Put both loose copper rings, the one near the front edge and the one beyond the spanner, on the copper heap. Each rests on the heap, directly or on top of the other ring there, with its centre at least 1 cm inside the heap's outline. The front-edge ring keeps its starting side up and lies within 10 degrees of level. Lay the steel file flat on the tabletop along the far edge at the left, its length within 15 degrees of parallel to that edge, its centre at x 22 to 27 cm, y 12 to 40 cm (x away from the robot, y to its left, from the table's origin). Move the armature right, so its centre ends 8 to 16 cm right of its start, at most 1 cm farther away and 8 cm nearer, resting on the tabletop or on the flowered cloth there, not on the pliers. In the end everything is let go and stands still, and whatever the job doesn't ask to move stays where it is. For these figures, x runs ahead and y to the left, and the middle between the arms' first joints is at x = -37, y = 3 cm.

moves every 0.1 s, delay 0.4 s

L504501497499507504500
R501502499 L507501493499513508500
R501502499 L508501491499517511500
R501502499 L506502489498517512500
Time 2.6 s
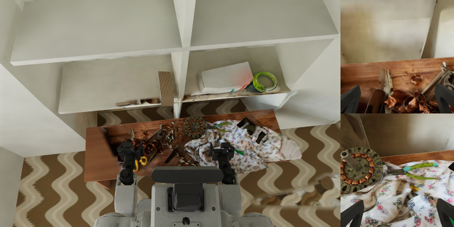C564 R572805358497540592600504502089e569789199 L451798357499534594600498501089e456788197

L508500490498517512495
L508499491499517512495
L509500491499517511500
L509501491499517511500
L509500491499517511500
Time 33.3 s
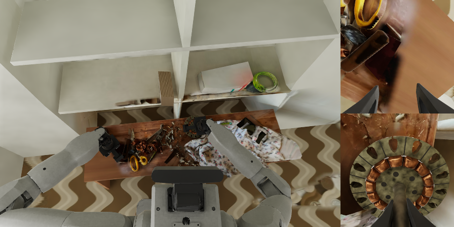C564 R544818388488594533484465592015e622774287 L425802343501600497427499432045e358718264

R532468507510501501490
R533480497507501500490
R530484490505500501490
R524482491505499502490
R523485496506499501490
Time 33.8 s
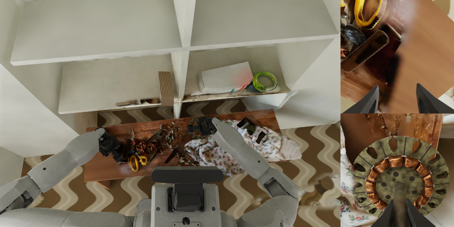C564 R553809382489595530483469593015e629770284 L425802343501600497427499432045e358718264

R524490502508500501490
R515495508508501501490
R506499510506500501490
R498498512506500501490
R494493513507499502490
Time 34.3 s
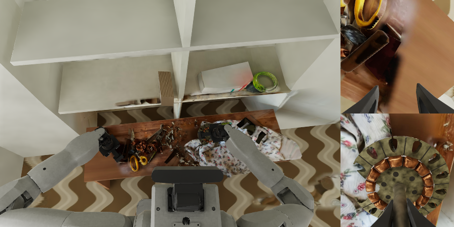C564 R566813373488595528483470594015e639766274 L425802343501600497427499432045e358718264

R495496508507500501490
R495500505507500501490
R495502502506500502490
R495506498505499502490
R495504499504499501490
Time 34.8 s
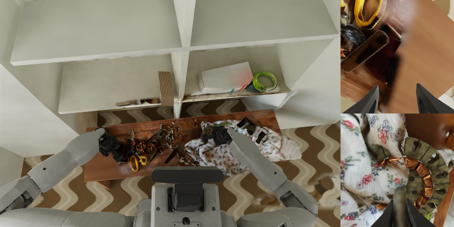C564 R569817371489595528483470594015e641766270 L425802343501600497427499432045e358718264

R495503500
R494503501501500502539
R494502501501500502539
R495503499500500501533
R497502496499499500512
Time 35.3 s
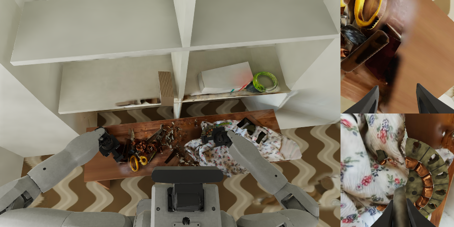C564 R569818371489593534483464592015e642766267 L425802343501600497427499432045e358718264

hold
hold
hold
R502481493
R505463486
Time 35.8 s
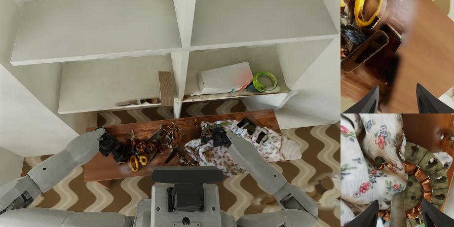C564 R568819372488593536484463591053e642766267 L425802343501600497427499432045e358718264

R507451484
R511452486
R507473490
R503491495
R501503499
R500503499
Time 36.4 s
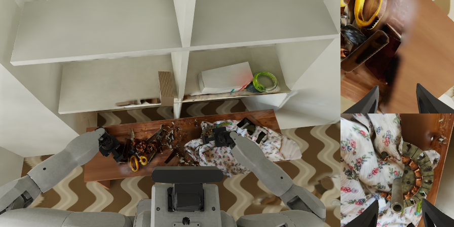C564 R568805367487593535483463591053e646761266 L425802343501600497427499432045e358718264

hold
hold
hold
R486499495498497499500
R471498490496493498500
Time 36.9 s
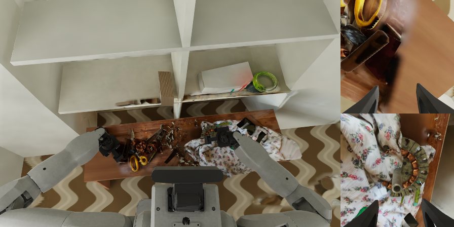C564 R570800365488593536483463591053e649759267 L425802343501600497427499432045e358718264

R461494490496490497500
R472484505501493499500
R476483507502493498500
R472489500499491497500
R463490495497489497500
R472488502500493499500
R475489504501493498500
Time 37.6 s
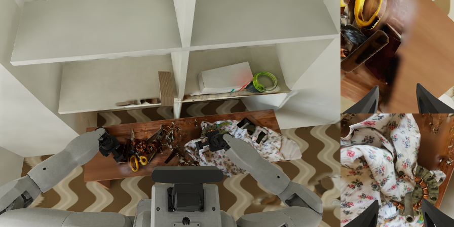C564 R558802358488596526471471591053e643763272 L425802343501600497427499432045e358718264

R473493500500491496500e488496530
R463495497498489497500e484496537
R473490503500493499500
R475489506501494499500
R473496500499492497500
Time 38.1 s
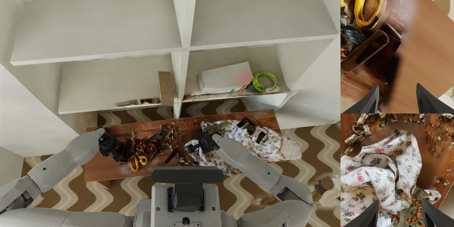C564 R544803352491598518456480588053e637765281 L425802343501600497427499432045e358718264

R464501495497489496500e479494537
R471495501499492499500e487488534
R474492505500493498494e487486535
R473494508501493496494
R464498501499490497500
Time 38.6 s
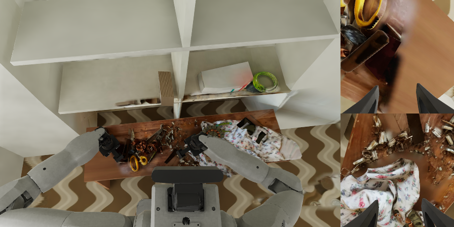C564 R529805347492599510443487581053e629766292 L425802343501600497427499432045e358718264

R470497499499492499500e481490529
R474499499499492498500e484484532
R476500504499492496500
R471500507500491497500
R473498502500492499500e480486528
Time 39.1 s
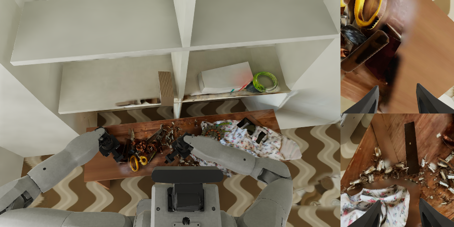C564 R514807342495600503431494572047e619765305 L425802343501600497427499432045e358718264

R487506501500496499500e492483522
R498507511
R500507517504501500500
R498509508e499490510
R499509503e500488511
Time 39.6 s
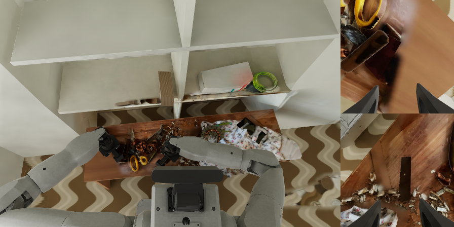C564 R504811338499600498423501564047e610762314 L425802343501600497427499432045e358718264

R500503506
R498497513
R498500510
R498502507e498489511
R498503506e498488511
